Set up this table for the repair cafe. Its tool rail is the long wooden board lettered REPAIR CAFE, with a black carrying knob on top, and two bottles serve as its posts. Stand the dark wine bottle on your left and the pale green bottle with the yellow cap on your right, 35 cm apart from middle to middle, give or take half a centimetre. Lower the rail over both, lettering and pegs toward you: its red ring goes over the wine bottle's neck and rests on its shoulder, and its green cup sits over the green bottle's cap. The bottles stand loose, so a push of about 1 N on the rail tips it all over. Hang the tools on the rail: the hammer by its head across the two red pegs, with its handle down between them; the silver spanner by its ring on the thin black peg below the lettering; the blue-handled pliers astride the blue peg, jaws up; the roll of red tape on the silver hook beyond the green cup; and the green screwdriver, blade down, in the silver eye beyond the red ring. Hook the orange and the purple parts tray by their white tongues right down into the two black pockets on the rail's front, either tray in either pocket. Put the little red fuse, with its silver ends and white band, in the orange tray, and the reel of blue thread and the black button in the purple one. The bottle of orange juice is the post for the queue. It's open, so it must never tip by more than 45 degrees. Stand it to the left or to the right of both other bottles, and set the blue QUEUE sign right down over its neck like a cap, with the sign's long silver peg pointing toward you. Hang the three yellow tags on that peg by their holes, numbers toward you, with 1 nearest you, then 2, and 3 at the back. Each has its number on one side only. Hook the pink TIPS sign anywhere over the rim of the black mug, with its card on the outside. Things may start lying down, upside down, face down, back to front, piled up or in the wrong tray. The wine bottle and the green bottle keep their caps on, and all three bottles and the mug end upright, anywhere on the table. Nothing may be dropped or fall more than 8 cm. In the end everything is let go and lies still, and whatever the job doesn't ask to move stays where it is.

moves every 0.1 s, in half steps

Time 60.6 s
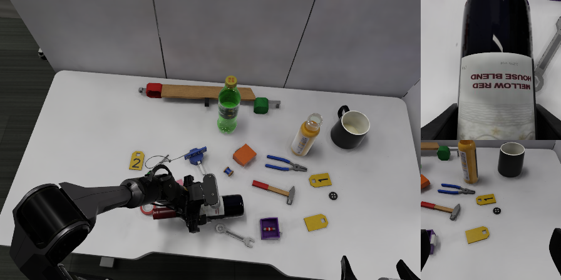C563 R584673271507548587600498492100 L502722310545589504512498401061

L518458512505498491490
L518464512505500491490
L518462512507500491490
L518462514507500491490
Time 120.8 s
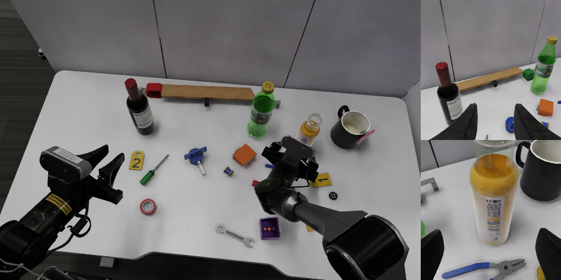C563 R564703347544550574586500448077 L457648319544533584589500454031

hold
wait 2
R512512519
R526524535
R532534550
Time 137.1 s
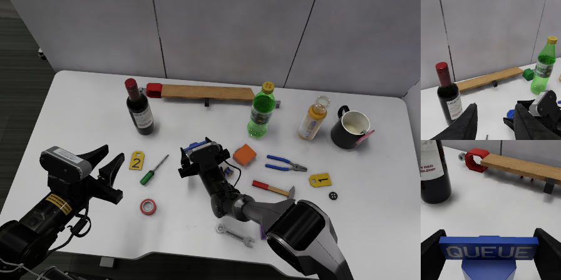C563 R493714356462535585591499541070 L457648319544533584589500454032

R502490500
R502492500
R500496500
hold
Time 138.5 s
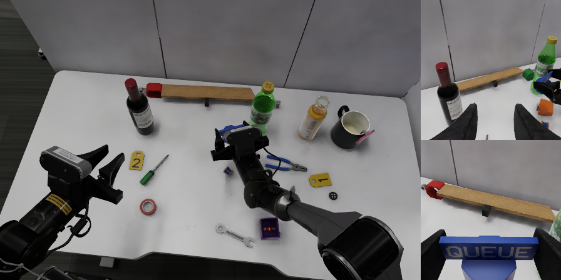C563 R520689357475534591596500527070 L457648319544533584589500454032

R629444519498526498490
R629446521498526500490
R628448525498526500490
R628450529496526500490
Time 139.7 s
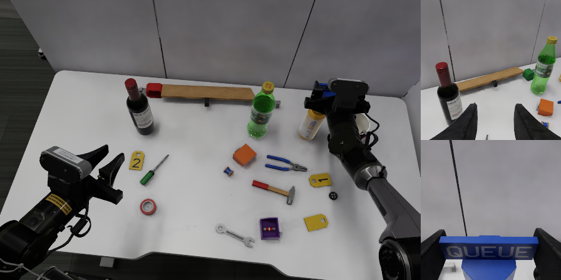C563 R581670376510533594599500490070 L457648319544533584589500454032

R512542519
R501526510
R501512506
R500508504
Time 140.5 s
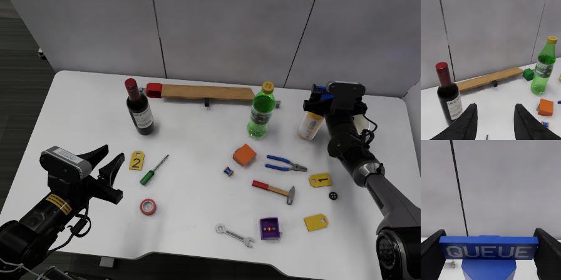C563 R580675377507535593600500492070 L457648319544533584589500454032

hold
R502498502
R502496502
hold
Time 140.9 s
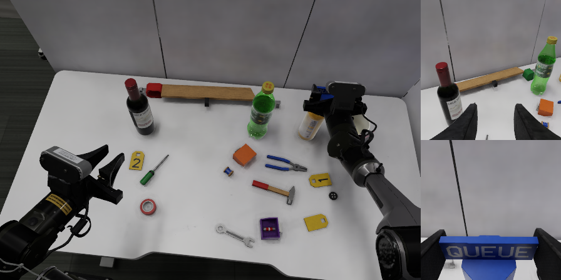C563 R581675377508535593600500492070 L457648319544533584589500454032

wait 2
R500500502
R498502502
R498506502
R498506502
R498506500
R498508500
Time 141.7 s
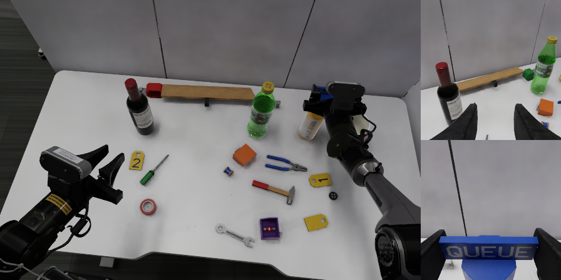C563 R581676378508535594600500492070 L457648319544533584589500454032

R498508500
R500510498
R500512498
R500514496
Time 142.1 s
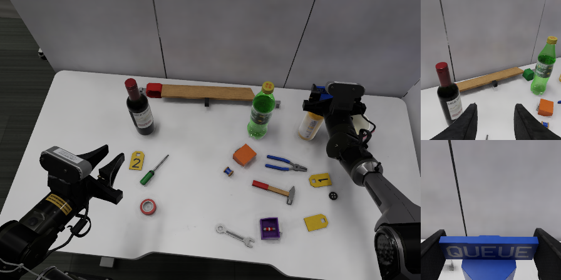C563 R581676378508534594600500492070 L457648319544533584589500454032

R500520496
R500524496
R500520496
R500518496
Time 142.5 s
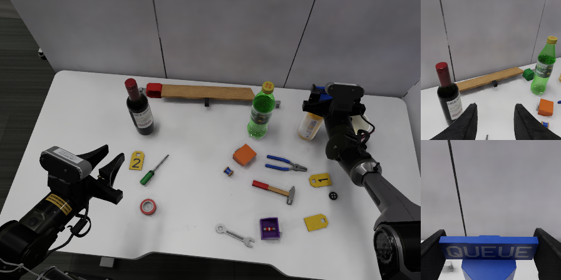C563 R581676378508533594600500492070 L457648319544533584589500454032

R500518496
R499518494
R499518494
R499520494
R498518496
R498518496
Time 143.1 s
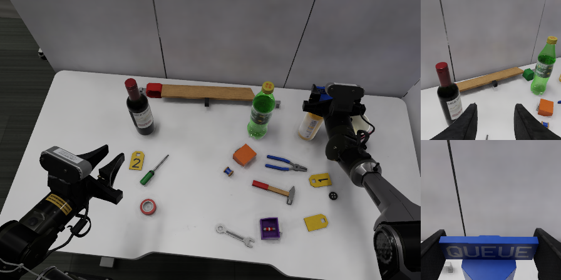C563 R581676378508532594600500491070 L457648319544533584589500454032

R498516496
R498516496
R498516496
R498514496
R498514496
R498512496
R498512496
R498512498
R498512498
R498510498
R498510498
R498510498
R500508498
R500508498
R500506498
R500506498
R500506500
R500506500
R500506500
R500506500
R500504500
R500506500
R500506500
R500506500
R500508498
R500512498
R500512498
R500510498
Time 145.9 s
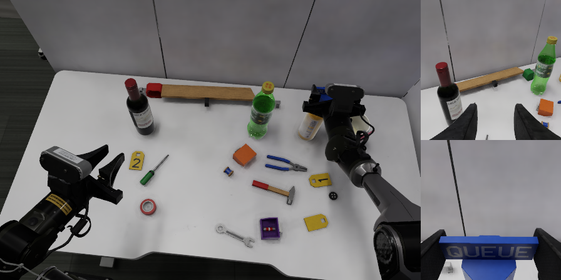C563 R581676378508532595600500491070 L457648319544533584589500454032

R500518498
R500524500
R500530500
R500534500
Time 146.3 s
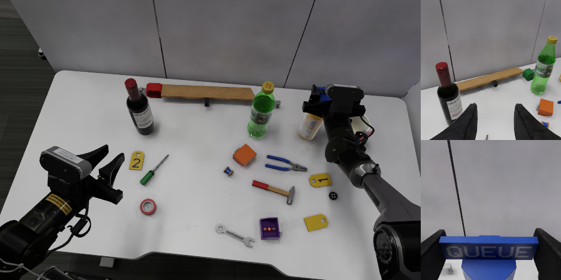C563 R581676378508530595600500491070 L457648319544533584589500454032

R500534500
R498534500492500501490
R498534500492500501516
R498534498492500501516
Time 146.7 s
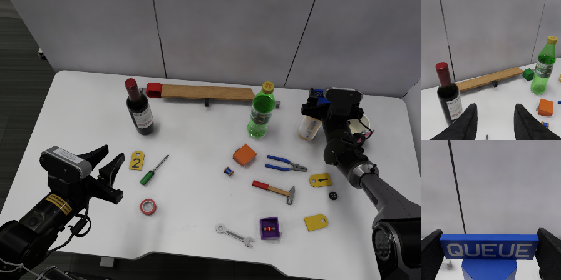C563 R580684377508536593600500492079 L457648319544533584589500454032

R500520500496500500510
R506456513514502498500
R506428519520502500500
R508436515520502500500
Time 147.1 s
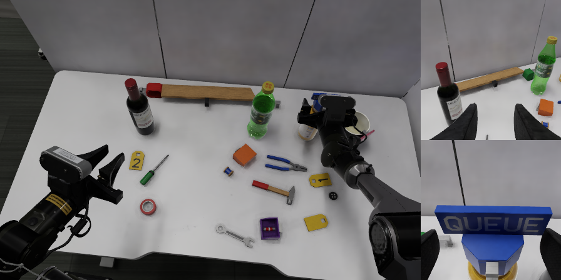C563 R580688376507540592600500492084 L457648319544533584589500454032

R503446490514502498500
R496460466508500499500
R492476447
R491490443
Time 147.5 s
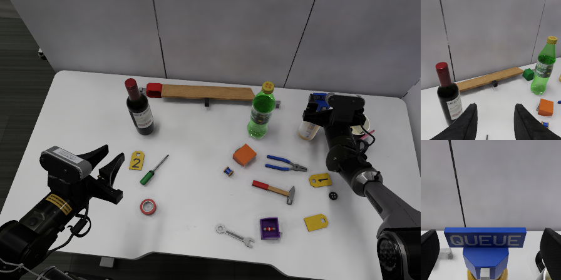C563 R581679372508534594600501491084 L457648319544533584589500454032

R490496449
R490500467
R490502471
R491502473
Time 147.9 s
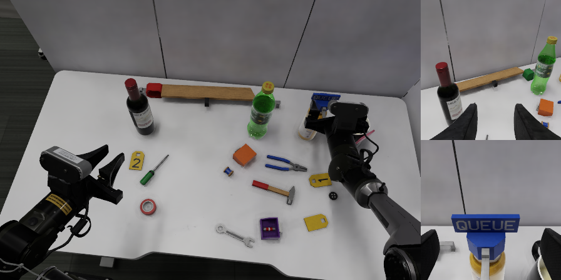C563 R581677366508534594600501491084 L457648319544533584589500454032

R489504473
R491504475
R491504477
R491504479
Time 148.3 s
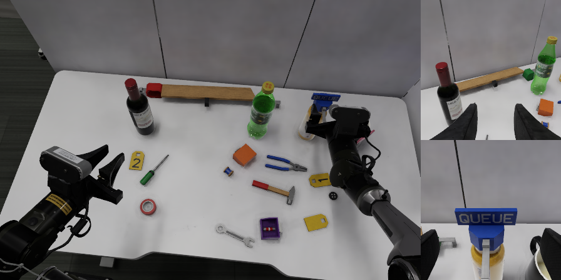C563 R580676363508534594600501491084 L457648319544533584589500454032

R489504479
R490506481
R490508487
R493510491
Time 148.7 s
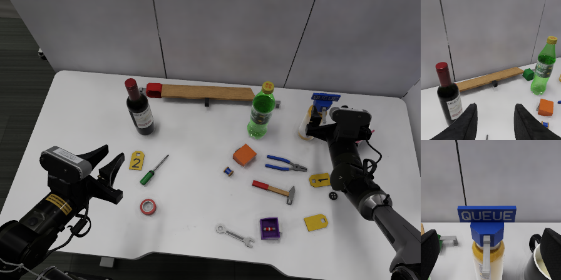C563 R580675361508533594600501491084 L457648319544533584589500454032

R493512495
R493512495
R491510495
R491512495
R494510497
R496506498
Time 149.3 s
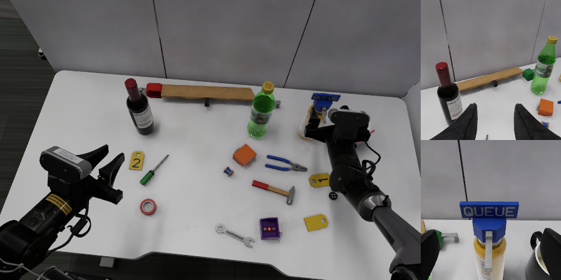C563 R579676360508534594600500492084 L457648319544533584589500454032

hold
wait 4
R494488470 L514500484495508505500
R489476441500496502500 L526500469491516511500
R474456415503490506500 L548514462488520516530
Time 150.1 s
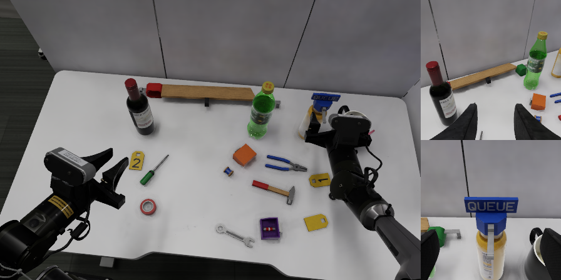C563 R578673354507534594600501492084 L461648315548537579585501448038

R462444404503482508500 L562528466488520516530
R448440402503476508500 L583546474488518516517
R442438402503472510500 L598558480488518518500
R442440400503470508500 L609564483488518516500
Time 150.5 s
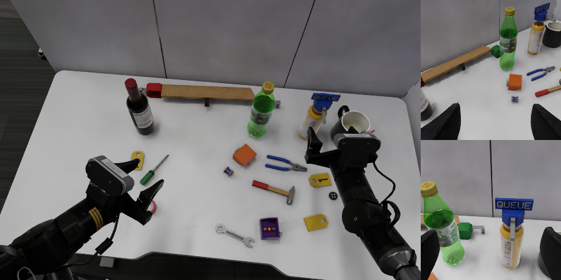C563 R570662338493529595600506505084 L476657310554548569577506436061

R443442398501470506500 L613566484488518516500
R453448391500470502500 L617568484488520514500
R460454386498472498500 L621566483489522511500
R479466390497480494500 L623566483489522511500
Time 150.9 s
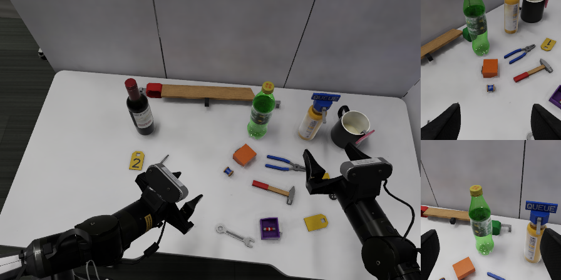C563 R563650320477526594597507522084 L496670308555560558568508427061

R493474394495486493500 L623568485489522511500
R508488414493496493500 L621564485489522511500
R514496434493500493500 L621566485489522511500
R514498462496504497500 L619568486489522511500
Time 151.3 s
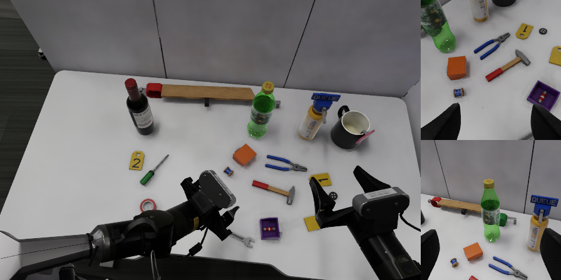C563 R563647306474527593596505526084 L516682306556568547558509419061

R508502485 L619570486489522511500
R505500495 L619570486489522511500
R504500500 L619570486489522511500
L617570486489522511500
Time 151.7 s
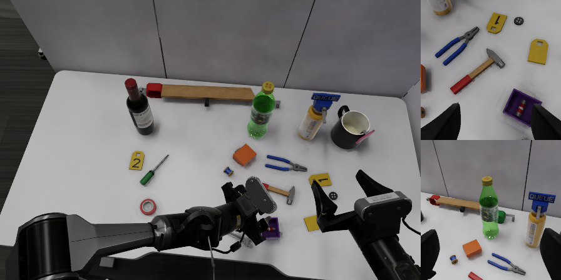C563 R564647305475528593597505525084 L536696304555575536547507412061

L615572486488524514500
L615572486488524514500
L611576487488524516500
L600576490488522516500
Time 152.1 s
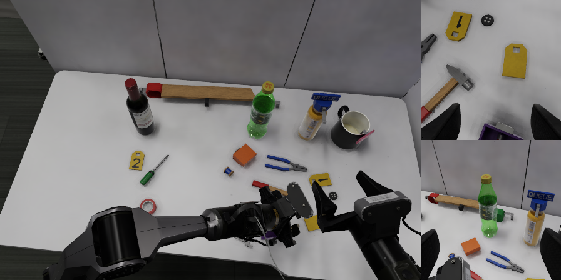C563 R564647305476529592597504524084 L556710303553581524535504406061

R500496500 L590574493488522516500
R500494500 L568562494490518513500
L548552498492516513500
L522528501493510509500
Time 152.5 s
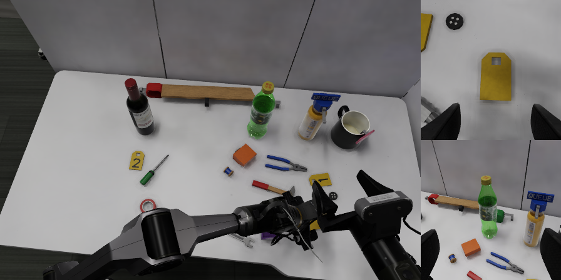C563 R564647305476529593597504524084 L568721301549586513525501403061

L506510503497504504500
L497496506
L497492506
L497492506
L497492506
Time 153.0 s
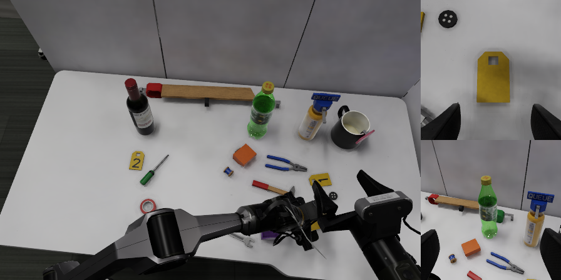C563 R564647305476529593597504524084 L568723301548587512523501403061

L497492506
L498492504
L500492502
L502492500
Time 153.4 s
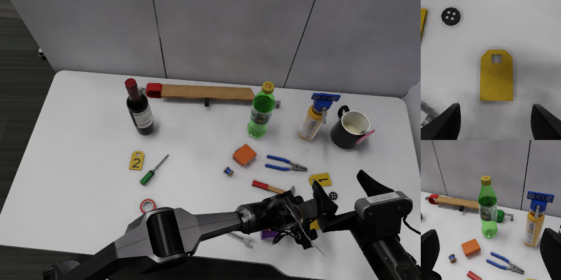C563 R564647305476529593597504524084 L568723302547587512524500403061

L502492500
L502494500
L502496500
hold
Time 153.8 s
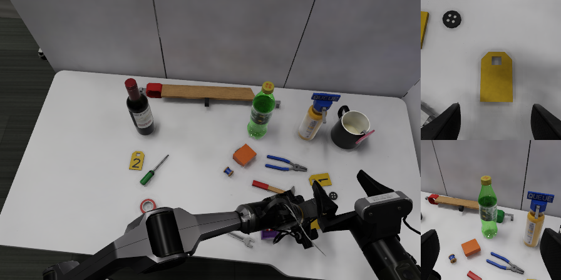C563 R564647305476529593597504524084 L568722302548587512524500403061

hold
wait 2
L510524501
L522546501
L527558503
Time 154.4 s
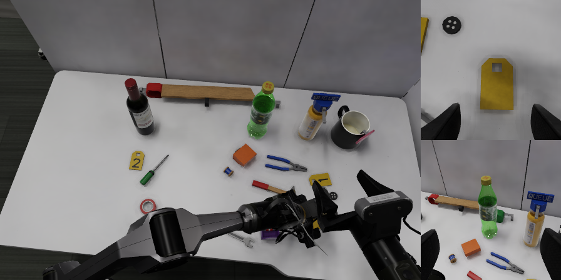C563 R564647305476529593597504524084 L570724303549586512524500403061

L524566501
L518552500
L514538498
L512530499
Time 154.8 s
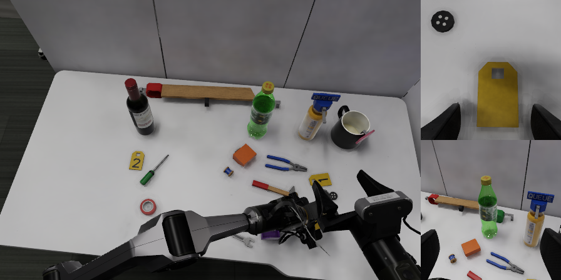C563 R564647305476529593597504524084 L574730304549586512524500403061

L510530497
L503528496
L500524496
L499518494
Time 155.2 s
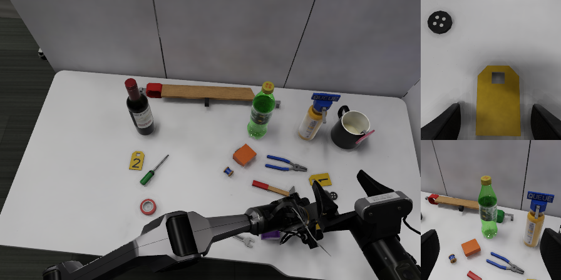C563 R564647305476529593597504524084 L575732304549586512524500403061

L499514494
L497514494
L497516494
L497514494
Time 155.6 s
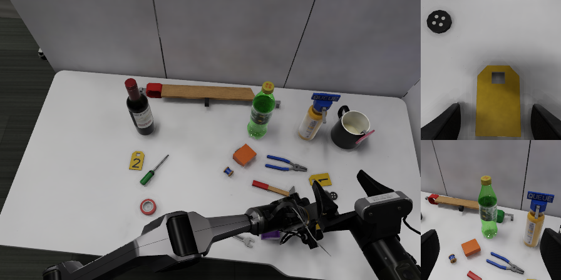C563 R564647305476529593597504524084 L575732304549586512524500403061

L497512494
L500508496500502500465
L500508496500502500465
L499508492500502500478
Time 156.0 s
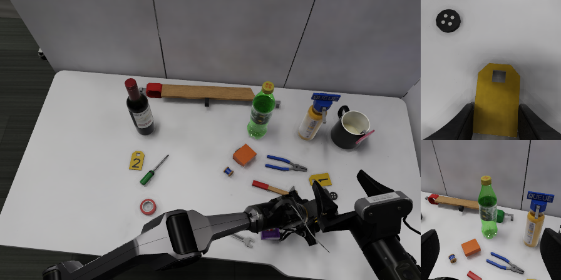C563 R564647305476529593597504524084 L574733306549586513525501403038

L502508482498502500489
L502508484498502500489
L502506484498502502489
L502486484
L500464486
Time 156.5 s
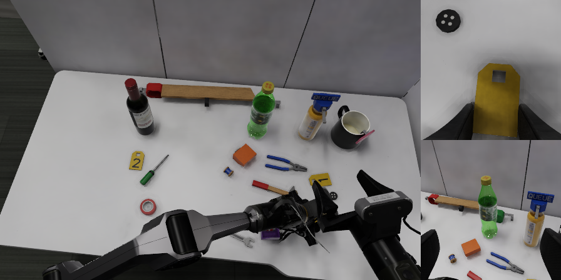C563 R564647305476529593597504524084 L574733305549586513524501403038

L500442486
L498422496
L497426523
L499436540503494494490
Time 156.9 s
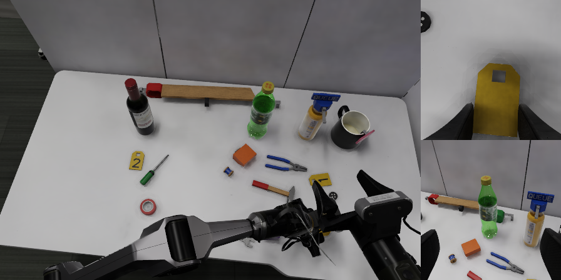C563 R564647305476529593597504524084 L574728298546588509520500402038

L501450542503494492490
L499462540503494494490
L497464543503492494490
L497464543503492494490
